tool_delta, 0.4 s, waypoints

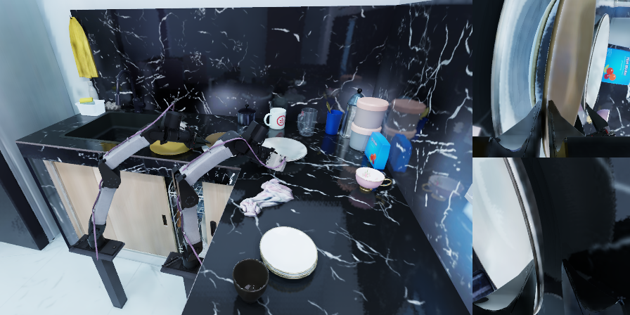R 130 529 918, 65 60 48, -39 79 -47, 18. L -138 501 1024, 76 37 54, 38 -92 9, 4. Camera 549, 0 49 87, 100 0 0

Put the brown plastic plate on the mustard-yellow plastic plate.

R506490478505502501499 L501506496497500499496
